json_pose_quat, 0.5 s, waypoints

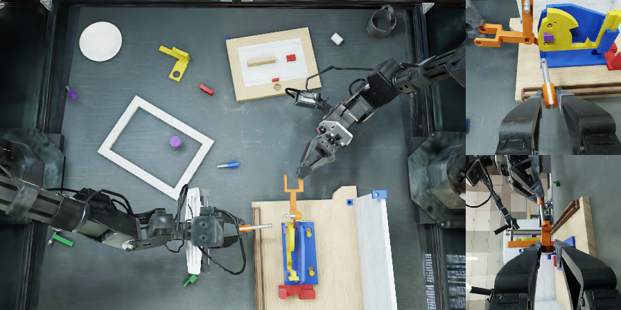R 0 -130 87, -72 69 -11, 15 0 -99, 13. L -108 -12 81, 3 -87 -49, -100 -3 0, 13. Camera -122 3 857, 20 0 -98, 1 -100 0
{"right": {"position": [0.000, -0.130, 0.087], "rotation": [0.625, -0.671, -0.327, 0.228], "gripper": 0.013}, "left": {"position": [-0.108, -0.012, 0.081], "rotation": [0.349, 0.621, -0.601, 0.363], "gripper": 0.013}}

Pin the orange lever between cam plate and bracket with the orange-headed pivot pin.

{"right": {"position": [-0.018, -0.131, 0.093], "rotation": [0.616, -0.674, -0.353, 0.204], "gripper": 0.007}, "left": {"gripper": 0.007}}
